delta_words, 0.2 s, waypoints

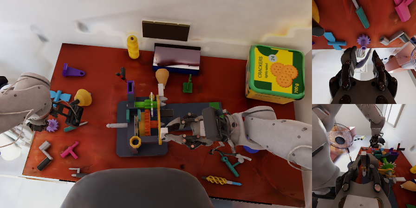R 30 588 155, -100 0 -4, -4 0 100, 13. L -380 776 242, -26 97 3, -14 -1 -99, 42. Camera 852, 0 93 37, 100 0 0

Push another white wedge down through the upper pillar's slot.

R right 4 down 3 away 1 cw 1 tipright 1 close 13 L right 0 open 1
